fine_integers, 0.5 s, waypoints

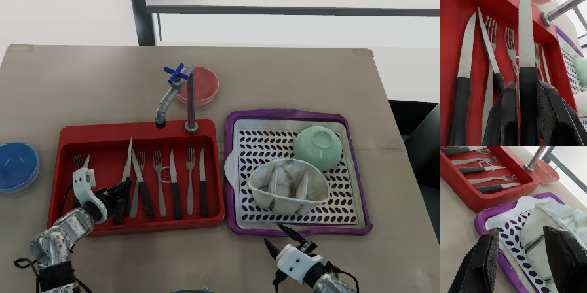R 265 -163 120, 78 56 -28, 61 -61 50, 39. L 403 167 83, 77 -50 -40, -8 -69 72, 16. Camera 12 2 885, 52 -6 -85, -3 -100 6
26535,-16301,11968,-20688,-13695,-18599,3874,40257,16651,8335,21195,3441,10440,1567

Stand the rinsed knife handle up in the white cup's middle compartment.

27999,-13048,14152,-18913,-19106,-20849,3798,39934,11114,12318,16856,4256,9519,0
